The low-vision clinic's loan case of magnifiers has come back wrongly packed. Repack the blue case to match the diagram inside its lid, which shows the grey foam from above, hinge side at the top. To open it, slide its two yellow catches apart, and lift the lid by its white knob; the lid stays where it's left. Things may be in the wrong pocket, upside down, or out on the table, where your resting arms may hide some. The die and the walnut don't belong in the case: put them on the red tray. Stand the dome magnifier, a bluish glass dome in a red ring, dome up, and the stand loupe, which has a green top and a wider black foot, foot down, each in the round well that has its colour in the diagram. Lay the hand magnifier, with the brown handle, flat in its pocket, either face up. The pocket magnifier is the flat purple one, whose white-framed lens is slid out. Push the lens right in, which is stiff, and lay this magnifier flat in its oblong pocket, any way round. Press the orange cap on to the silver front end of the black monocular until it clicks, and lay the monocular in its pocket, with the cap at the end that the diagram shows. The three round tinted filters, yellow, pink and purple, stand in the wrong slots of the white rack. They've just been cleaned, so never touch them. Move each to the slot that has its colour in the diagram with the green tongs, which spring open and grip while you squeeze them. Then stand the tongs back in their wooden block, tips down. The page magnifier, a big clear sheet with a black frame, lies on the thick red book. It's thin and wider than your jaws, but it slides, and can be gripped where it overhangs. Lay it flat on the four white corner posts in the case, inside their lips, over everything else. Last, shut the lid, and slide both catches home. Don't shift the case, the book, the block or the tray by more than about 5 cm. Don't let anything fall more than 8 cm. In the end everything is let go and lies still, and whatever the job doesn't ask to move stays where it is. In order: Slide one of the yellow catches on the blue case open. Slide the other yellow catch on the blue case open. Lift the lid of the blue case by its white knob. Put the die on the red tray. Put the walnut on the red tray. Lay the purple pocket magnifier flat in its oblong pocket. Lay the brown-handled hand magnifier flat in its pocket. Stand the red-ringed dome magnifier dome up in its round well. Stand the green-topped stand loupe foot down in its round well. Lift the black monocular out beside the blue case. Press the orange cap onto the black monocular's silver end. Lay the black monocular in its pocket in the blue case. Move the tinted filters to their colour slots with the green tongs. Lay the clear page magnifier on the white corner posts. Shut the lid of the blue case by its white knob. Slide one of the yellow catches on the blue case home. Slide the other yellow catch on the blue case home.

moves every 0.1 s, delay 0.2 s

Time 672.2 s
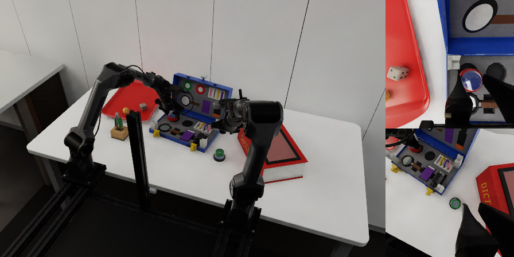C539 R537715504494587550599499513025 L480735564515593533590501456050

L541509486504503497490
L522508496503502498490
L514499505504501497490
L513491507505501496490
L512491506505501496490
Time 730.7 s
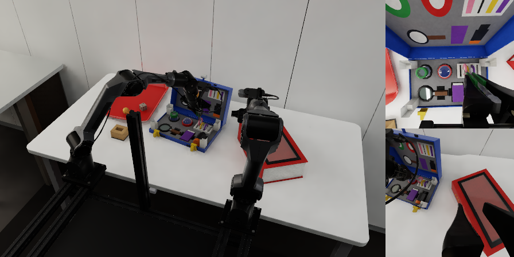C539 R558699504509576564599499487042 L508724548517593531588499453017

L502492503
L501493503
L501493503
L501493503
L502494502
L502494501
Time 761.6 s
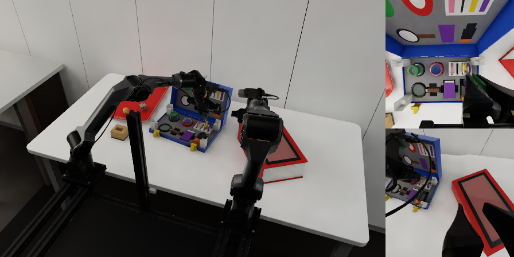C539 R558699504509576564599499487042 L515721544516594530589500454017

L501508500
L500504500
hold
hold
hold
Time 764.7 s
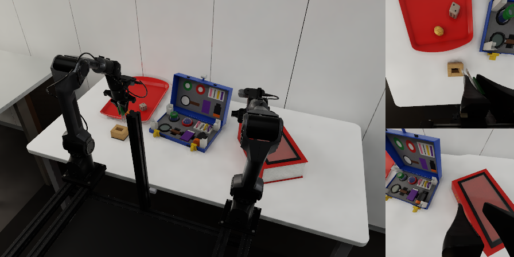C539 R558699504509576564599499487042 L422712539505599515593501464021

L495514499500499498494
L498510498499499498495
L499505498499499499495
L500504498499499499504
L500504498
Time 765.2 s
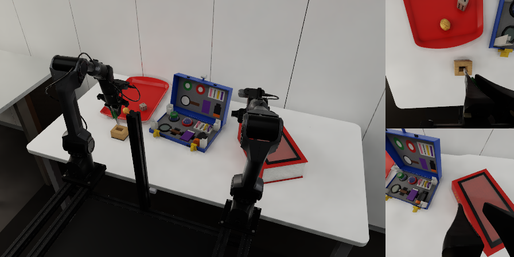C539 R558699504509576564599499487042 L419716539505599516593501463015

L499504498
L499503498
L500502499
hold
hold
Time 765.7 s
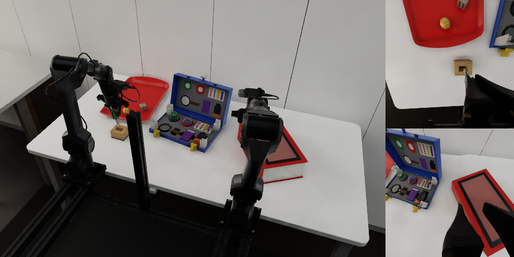C539 R558699504509576564599499487042 L418717539506599516593500464015

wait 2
L502501502493499503500
L504502504487499506500
L504501506484499507500
L503501503483500508500
L501500501488501506500
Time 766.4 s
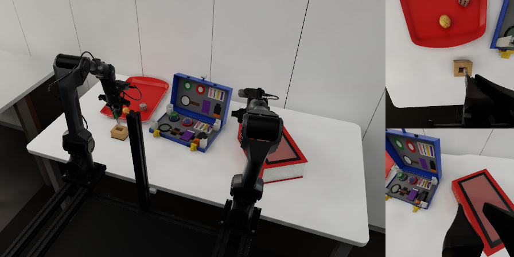C539 R558699504509576564599499487042 L420718541503600506594499466015

L499498499494501504500
L499497499498501503500
L499497499
L499496500
L499496500
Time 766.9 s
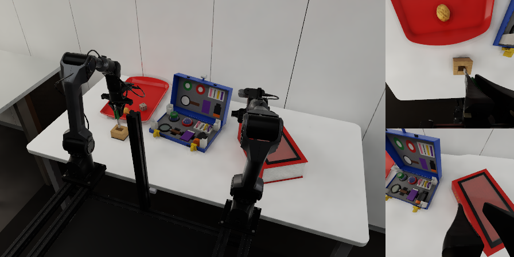C539 R558699504509576564599499487042 L420719542499600496594499466015

L499497500
hold
hold
hold
hold
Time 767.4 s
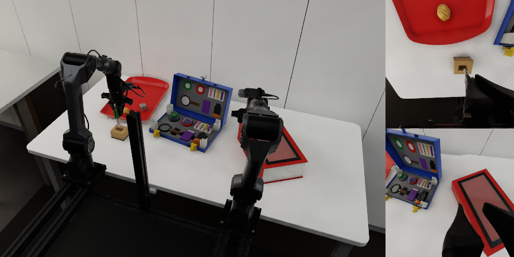C539 R558699504509576564599499487042 L420718542498600496594501465015

L500503499499500500500
L500508498
L500507498
L500506498
L500508498
L500512498
L500516498
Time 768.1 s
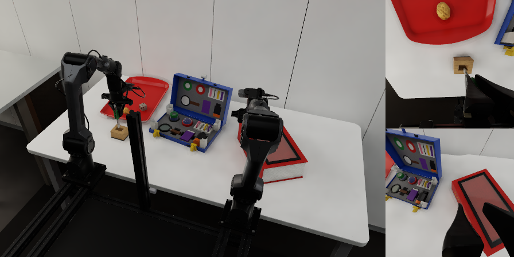C539 R558699504509576564599499487042 L420719541497600495594501465015

L500517498
L500520499
L501522499
L500525498
L500525498
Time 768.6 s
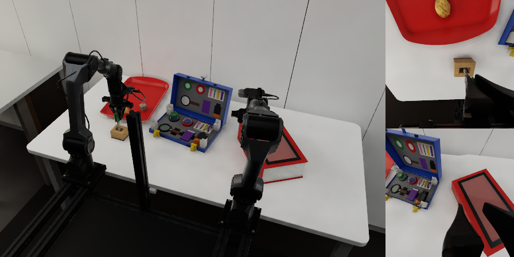C539 R558699504509576564599499487042 L420725541497600494594501465015

L500518498
L500512498
L500507498
L500505498
L500505498
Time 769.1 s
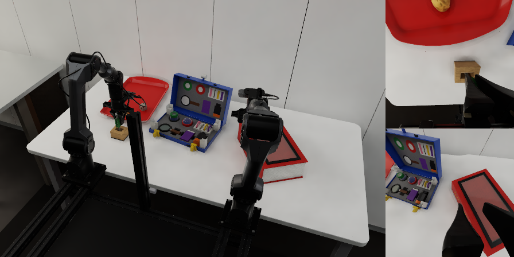C539 R558699504509576564599499487042 L420730541497600494594501465014

L500505498
L500504498
L500504498
L500504499
L500504499
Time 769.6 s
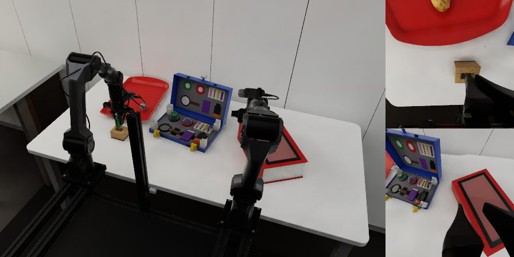C539 R558699504509576564599499487042 L420730541497600495594501465014

L500504499
L500504499
L500504499
L500504498
L500504499
L500504499
R513506502495498498490 L500504499499500499532
R526512504490495497490 L500504499499500499532
R546520507483491495477 L500503498499500500520
R558525509478488495481
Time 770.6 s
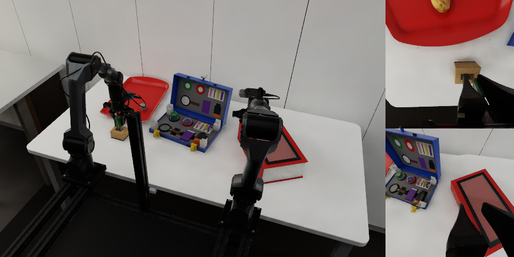C539 R562700505510578561599497489033 L420732541497600495594501465042

R566527510475485494476 L500497502
R568528509474484494484 L500497502
R566527508474485494500 L500485502
R564526506475486494500 L500474502
R551521503479489495500 L500461502
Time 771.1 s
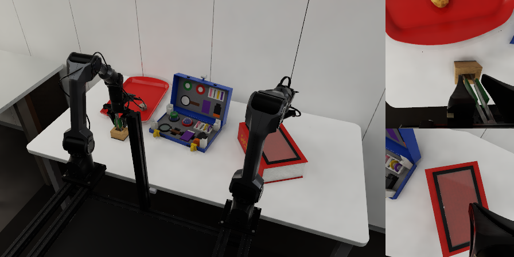C539 R590710510508593536599488509000 L420732540497600494593501464045

R539517500483491496500 L499453501
R521511498489495498500 L499457500
R510506497494497499500 L498464499
R503503496496499500500 L498466499501500500500
R501502497 L498464499503500500500
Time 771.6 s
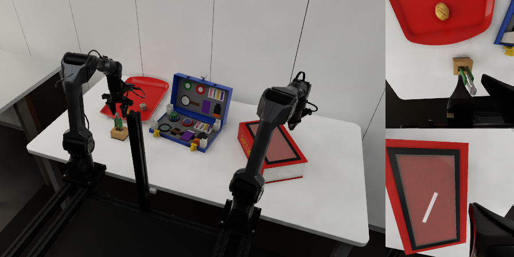C539 R605716512511598519596485522000 L420717541498600495593500464045

R501502497 L498473500503500500500
R501502497 L498484500
R501502498 L497492500
L497494500
L497495501
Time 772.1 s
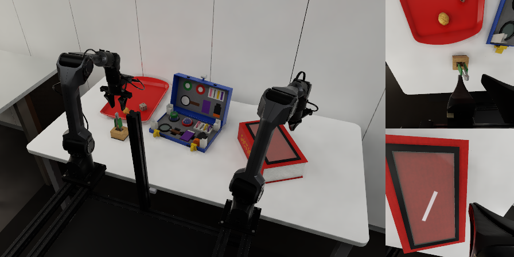C539 R605716512511598517596485523000 L421709541498600498593501464045

L498496501
L499497501
L499498501
hold
hold
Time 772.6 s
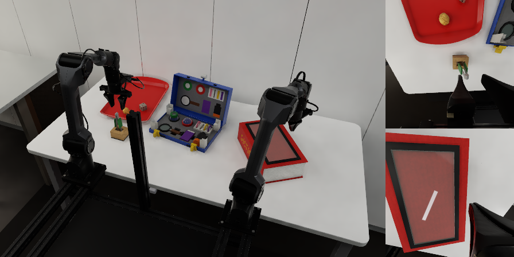C539 R605716512511598517596486523000 L420708541498600498593501464045

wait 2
R500510501501500500500
R500519503
R500527502
R500530502
R500522502
R501514502502501499500
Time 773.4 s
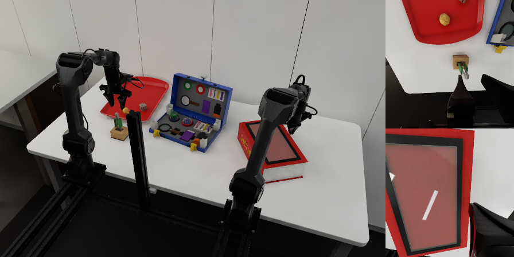C539 R605723512510598516596486523000 L420708541498600498593501464045

R501506502
R501503501
R493502500
R486501499
R480501498
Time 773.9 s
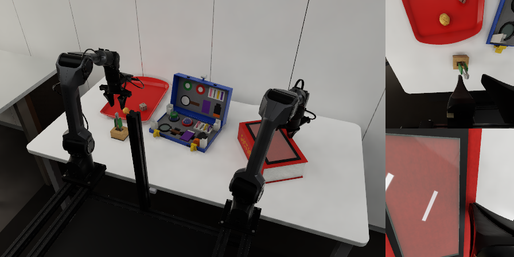C539 R605726512511598517596486522000 L420708541498600498593501464045

R477502497
R476501497
R475501497
R474502497
R475502497
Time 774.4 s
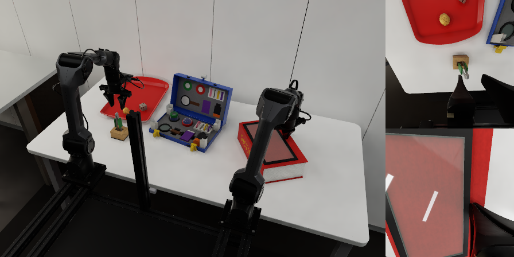C539 R599726510511598517596485522000 L420708541498600498593501464045

R476502497
R477502496
R483501498
R489501499
R495495499501499501500
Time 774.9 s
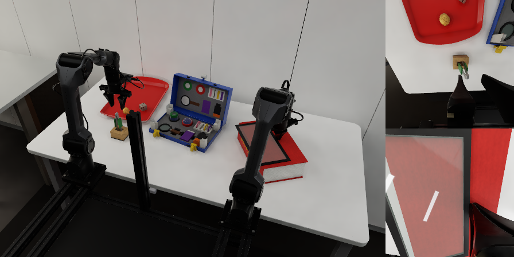C539 R591726509512598517596485522000 L420708541498600498593501464045

R497488498
R495476499
R493466500
R493465501
R493469501
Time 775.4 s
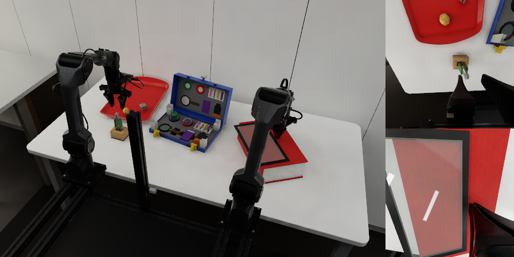C539 R591721508512598517596484523000 L420708541498600498593501464045

R493480501
R493489501
R494494502
R494495503
R495495503
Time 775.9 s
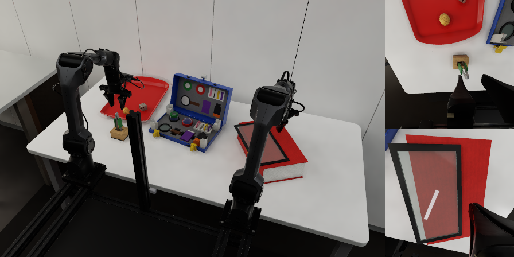C539 R591714508512598516596485522000 L420708541498600498593501464045

R495495503
R496496502
R497498501
R498499500
hold
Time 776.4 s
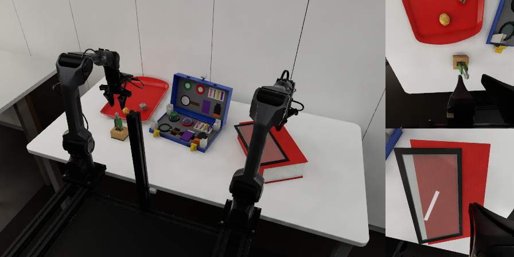C539 R589713508511598518596485522000 L420708541498600498593501464045

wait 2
R508502488502508501500 L516498498505508499496
R516502477505517501500 L532495497510517498500
R526503463510529500500 L553492491516527496500
R534502456514537499500 L567491487520534494500
R537502452517541498500 L575491483523538492500
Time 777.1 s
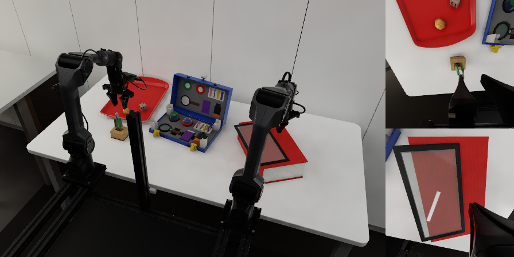C539 R592713501512597519599486508000 L428706540500600506588503452042

R538501451517542498500 L579491481524539491500
R538500451517542498500 L581493480525539490500
R538500450517542498500 L582494479525540490500
R537500451517541498500 L582497478525540489500
R536499452516540498500 L582498477525540488500
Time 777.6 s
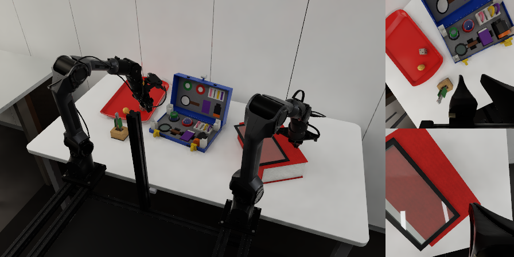C539 R606714479528592527586489450000 L460703532522592532551517416042

R530499461514533498500 L582501476525539488500
R525499469511526498500 L582504474525539488500
R516499483507515498500 L583502472526538486500
R509499492504508498500 L584500470527538483500
R505499498502504498500 L568500466522532485500
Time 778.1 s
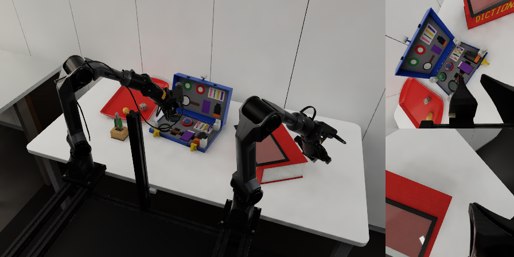C539 R616715464540588526557499418000 L493703524555573540506545411042

R504499499501502498500 L547499471522522490500
R504499499 L540500468527517492500
R504499499 L540505464534517491500
R503500499 L544509459539518489500
R503500499 L551515463540518486500
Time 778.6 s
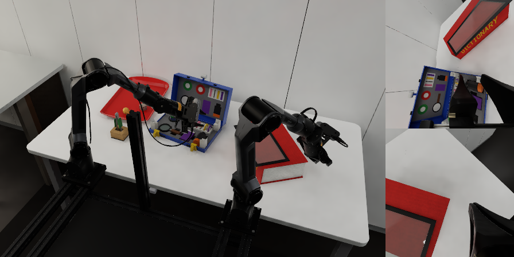C539 R616714464541587527554500416000 L516704511579550535482573434042

R502500498 L557520467540518484500
L559524478534516484500
L558525485530515484500
L546522491521512487500
L534520493515509489500
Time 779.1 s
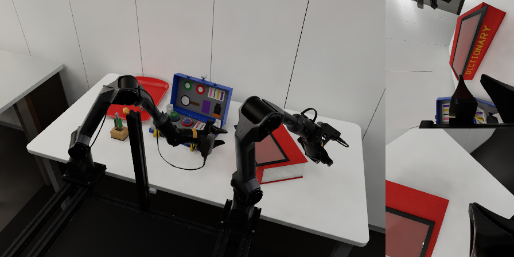C539 R617714464543586527554500416000 L539717499593520530485597484042

L518510497508505493500
L508501499504502495500
L502495500502501496500
L501493501501500496500
L501495500501500497500
